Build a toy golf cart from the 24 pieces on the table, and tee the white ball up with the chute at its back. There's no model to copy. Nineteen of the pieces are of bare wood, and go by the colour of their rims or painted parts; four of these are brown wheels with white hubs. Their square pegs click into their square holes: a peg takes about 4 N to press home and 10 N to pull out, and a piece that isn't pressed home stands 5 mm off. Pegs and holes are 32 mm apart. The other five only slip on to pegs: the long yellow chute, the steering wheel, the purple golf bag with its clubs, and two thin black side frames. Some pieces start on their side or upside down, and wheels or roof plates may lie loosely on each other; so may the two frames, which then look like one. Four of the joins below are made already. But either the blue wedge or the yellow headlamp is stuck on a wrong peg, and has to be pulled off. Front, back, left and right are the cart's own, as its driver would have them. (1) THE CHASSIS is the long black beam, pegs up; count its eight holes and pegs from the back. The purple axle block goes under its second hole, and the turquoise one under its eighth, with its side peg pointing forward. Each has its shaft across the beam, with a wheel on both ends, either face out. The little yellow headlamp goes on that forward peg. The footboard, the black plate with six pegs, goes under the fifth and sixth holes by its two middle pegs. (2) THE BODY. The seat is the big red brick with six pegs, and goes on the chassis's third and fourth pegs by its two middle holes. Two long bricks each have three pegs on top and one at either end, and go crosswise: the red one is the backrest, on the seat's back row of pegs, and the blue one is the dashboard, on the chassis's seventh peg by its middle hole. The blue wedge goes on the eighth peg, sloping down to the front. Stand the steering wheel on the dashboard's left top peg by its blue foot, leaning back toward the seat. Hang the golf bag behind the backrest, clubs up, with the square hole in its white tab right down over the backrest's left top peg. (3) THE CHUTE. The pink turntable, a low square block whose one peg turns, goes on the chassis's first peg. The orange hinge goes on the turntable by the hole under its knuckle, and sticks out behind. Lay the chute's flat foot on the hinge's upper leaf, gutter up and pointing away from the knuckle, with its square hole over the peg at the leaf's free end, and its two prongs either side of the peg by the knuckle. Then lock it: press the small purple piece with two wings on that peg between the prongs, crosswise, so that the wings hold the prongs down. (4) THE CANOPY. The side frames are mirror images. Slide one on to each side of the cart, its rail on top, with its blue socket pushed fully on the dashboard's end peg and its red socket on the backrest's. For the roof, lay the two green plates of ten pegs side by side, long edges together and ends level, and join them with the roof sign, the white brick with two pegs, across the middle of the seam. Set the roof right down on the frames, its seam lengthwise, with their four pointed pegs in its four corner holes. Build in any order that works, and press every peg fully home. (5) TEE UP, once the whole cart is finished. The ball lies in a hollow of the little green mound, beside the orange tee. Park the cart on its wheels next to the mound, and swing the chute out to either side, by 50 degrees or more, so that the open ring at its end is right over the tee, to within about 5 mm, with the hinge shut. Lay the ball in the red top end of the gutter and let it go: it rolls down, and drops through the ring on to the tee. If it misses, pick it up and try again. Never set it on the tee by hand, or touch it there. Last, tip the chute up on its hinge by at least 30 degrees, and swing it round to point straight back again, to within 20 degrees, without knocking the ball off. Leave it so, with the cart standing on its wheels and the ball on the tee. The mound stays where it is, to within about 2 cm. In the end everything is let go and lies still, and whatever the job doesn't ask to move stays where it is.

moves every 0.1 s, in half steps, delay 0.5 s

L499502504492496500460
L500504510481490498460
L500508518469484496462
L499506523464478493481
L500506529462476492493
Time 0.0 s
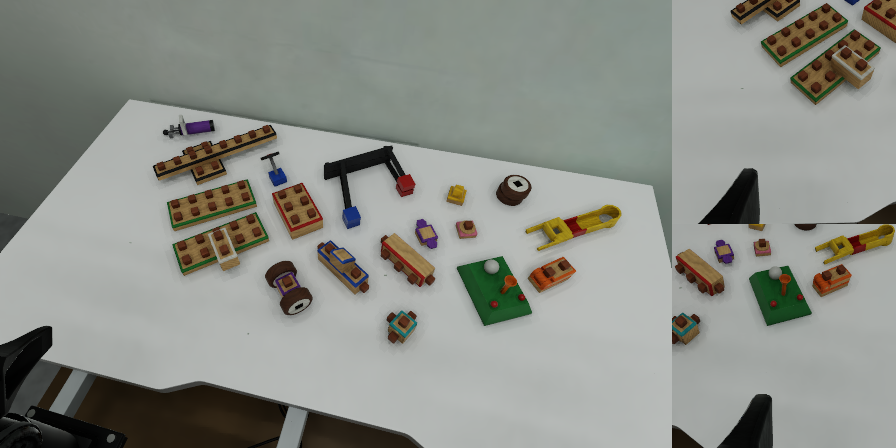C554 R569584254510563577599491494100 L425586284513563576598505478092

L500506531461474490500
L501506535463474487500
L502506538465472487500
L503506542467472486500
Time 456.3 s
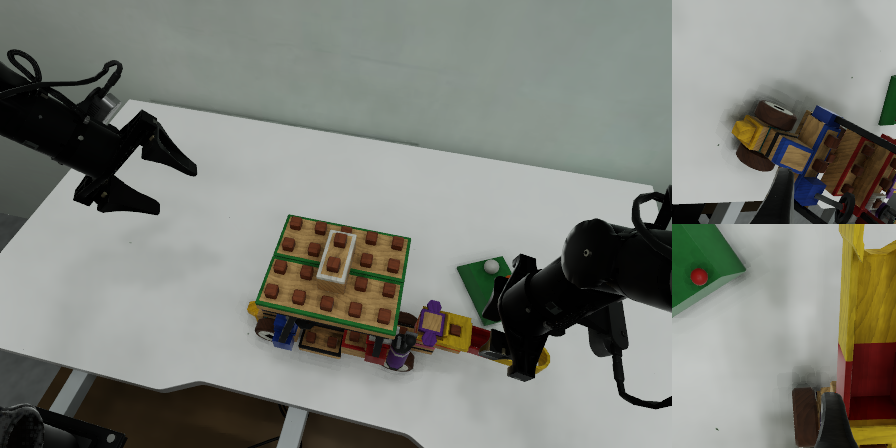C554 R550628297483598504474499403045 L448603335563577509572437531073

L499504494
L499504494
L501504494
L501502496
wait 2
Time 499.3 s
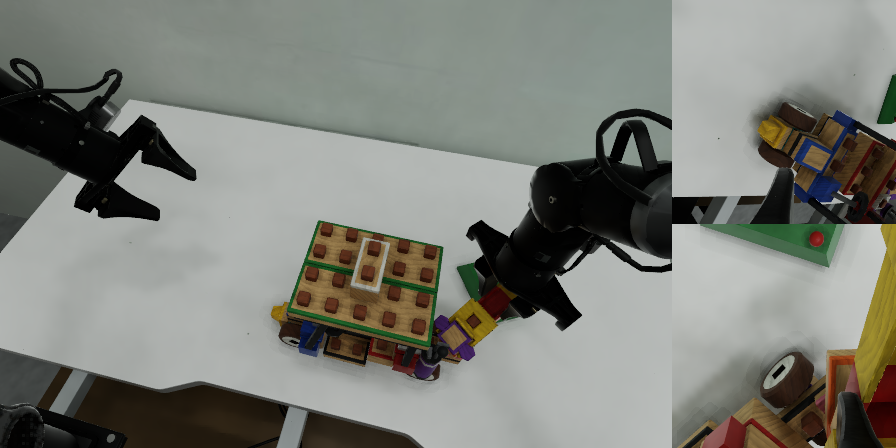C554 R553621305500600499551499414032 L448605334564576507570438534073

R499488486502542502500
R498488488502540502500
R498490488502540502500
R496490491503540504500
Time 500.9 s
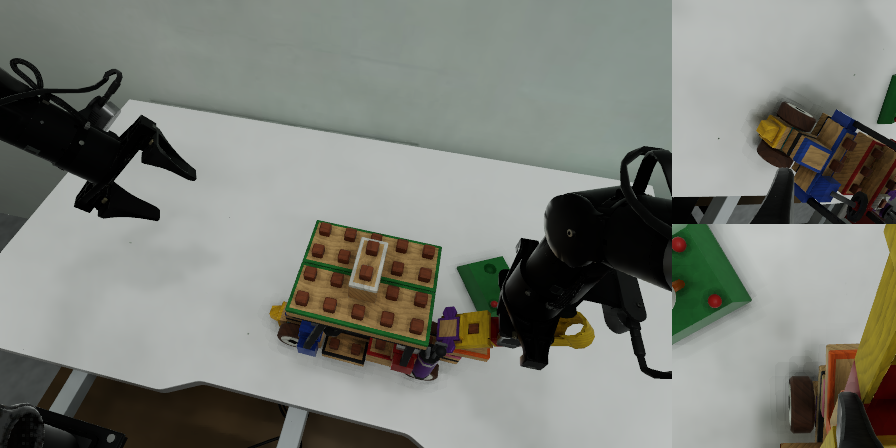C554 R553620296500600498480498402032 L448605334564576507570438534073

R498496500
hold
hold
hold
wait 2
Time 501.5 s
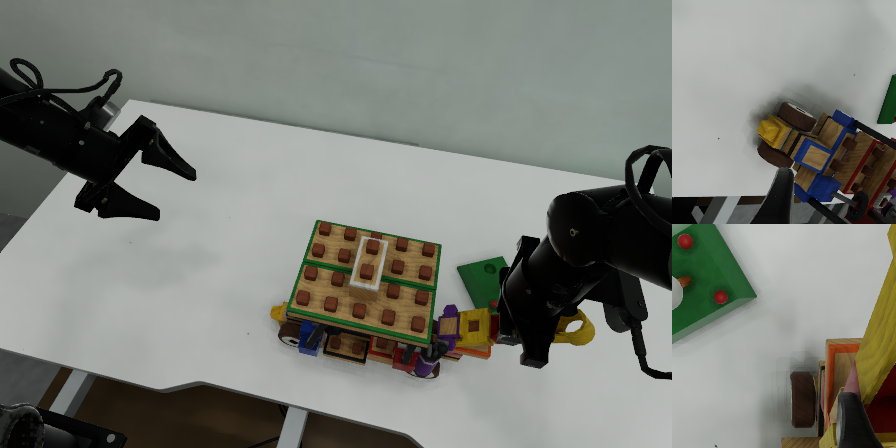C554 R553620297499600499479499402032 L448605334564576507570438534073

hold
hold
R500500502500498498514
R500500502500498498510
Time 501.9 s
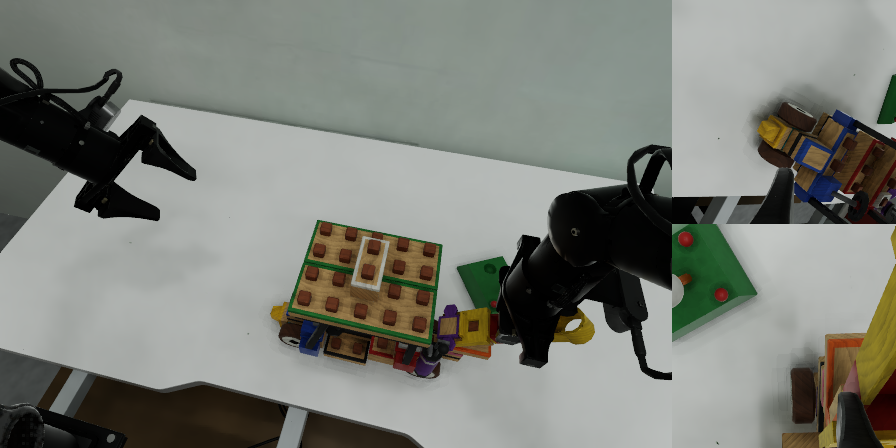C554 R553619297499600500479499402032 L448605334564576507570438534073

hold
R502506498
R502506498
R502506498
R502504498
R502504498
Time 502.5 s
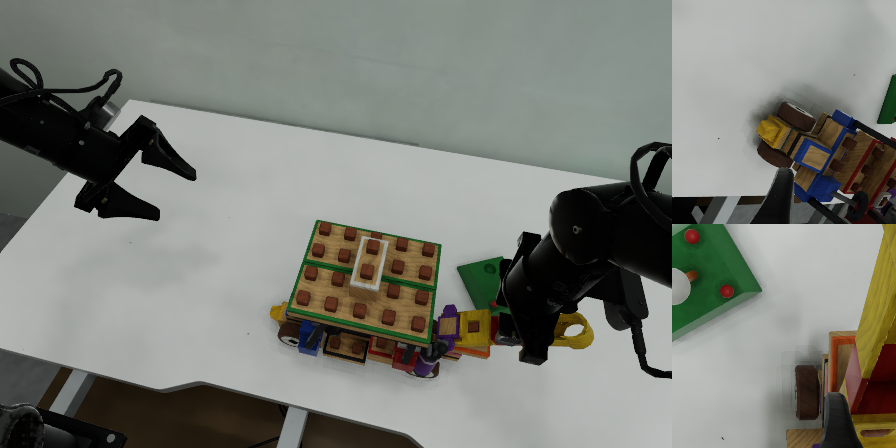C554 R552619298499600501479500402042 L448605334564576507570438534073

R502504498
R502504498
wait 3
R500472498
R500442498
R502400498
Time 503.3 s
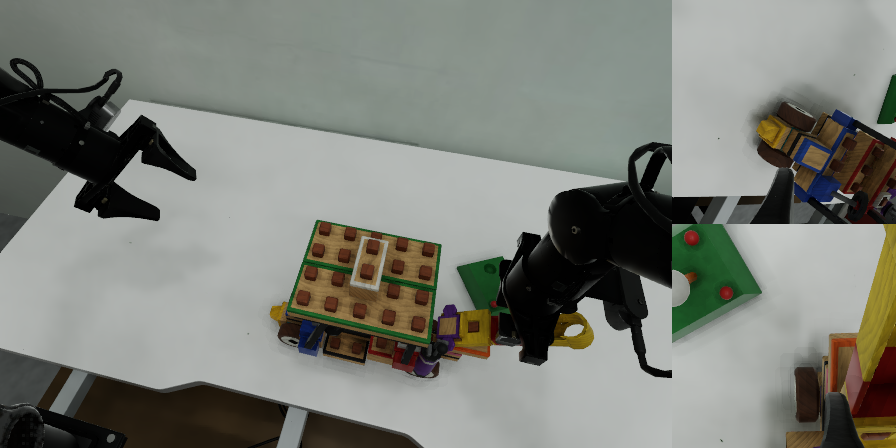C554 R553619297499600500479500402042 L448605334564576507570438534073

R503372495
R503406493
R504450491
R503484493
R504492497
R502492500
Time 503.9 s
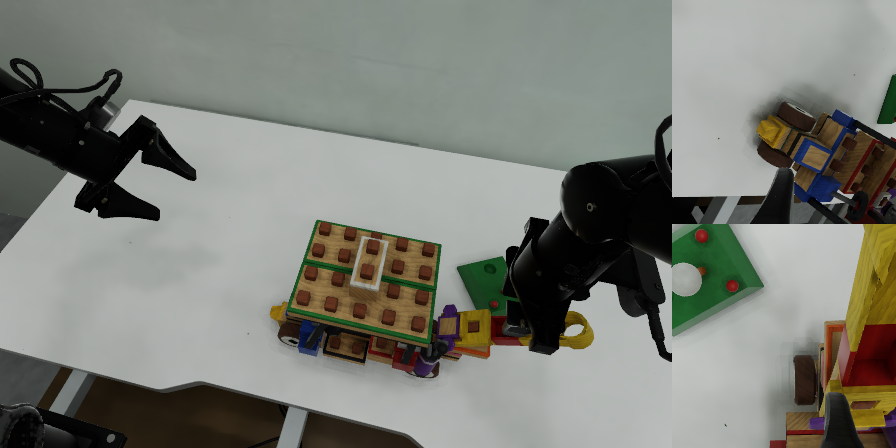C554 R552604298499600500479500402042 L448605334564576507570438534073

R502492500
R502492500
R502494500
hold
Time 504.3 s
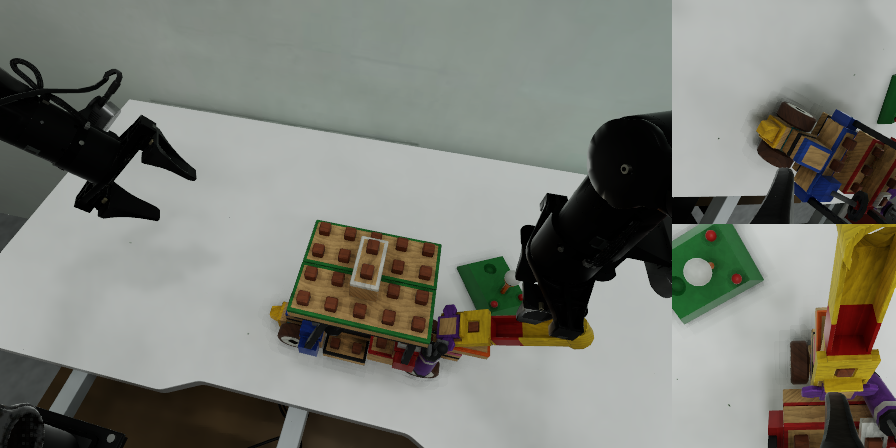C554 R553601297499600499479499402042 L448605334564576507570438534073

hold
hold
hold
hold
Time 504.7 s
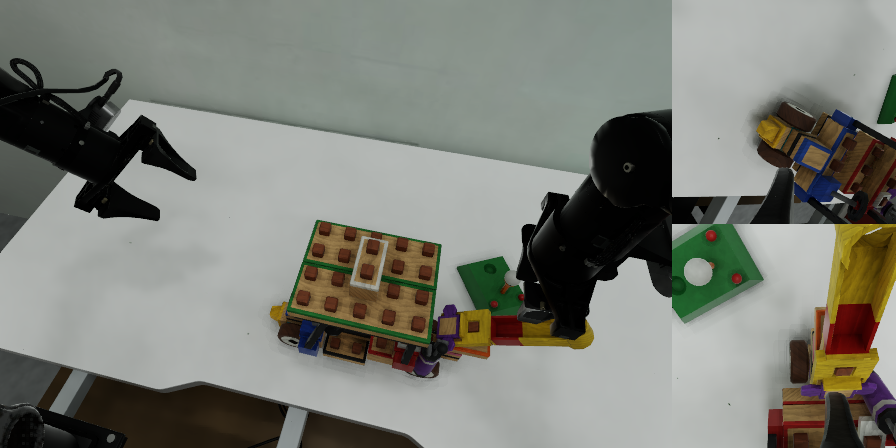C554 R553600297499600500479499402042 L448605334564576507570438534073

hold
hold
hold
hold
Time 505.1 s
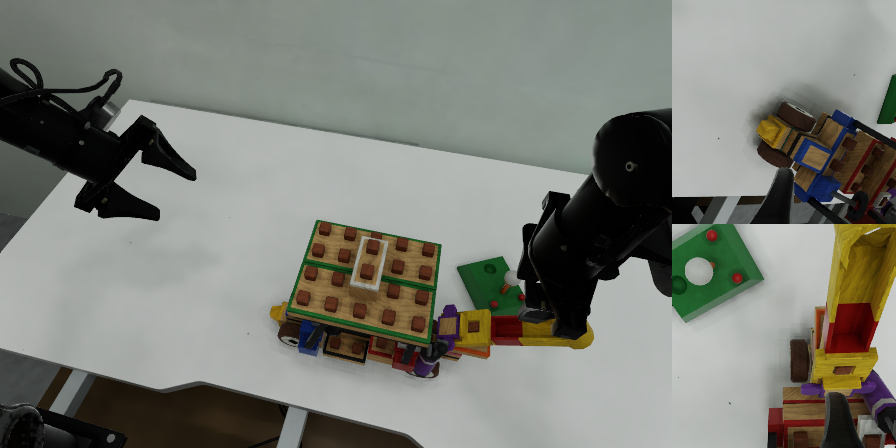C554 R553600297499600500479500402042 L448605334564576507570438534073

hold
hold
hold
hold
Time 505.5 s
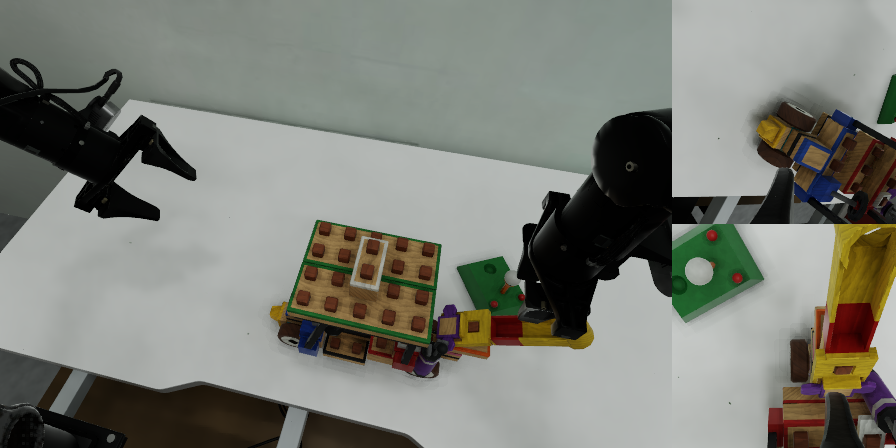C554 R553600297499600500479500402042 L448605334564576507570438534073

hold
hold
hold
hold
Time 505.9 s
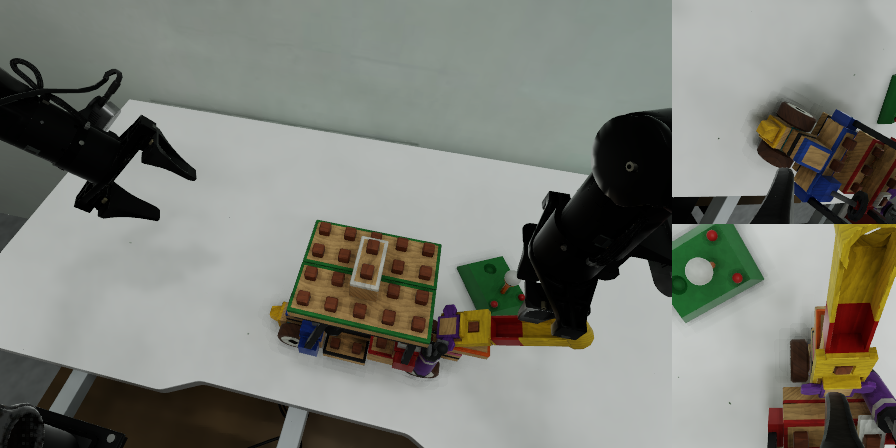C554 R553600297499600500479500402042 L448605334564576507570438534073

done
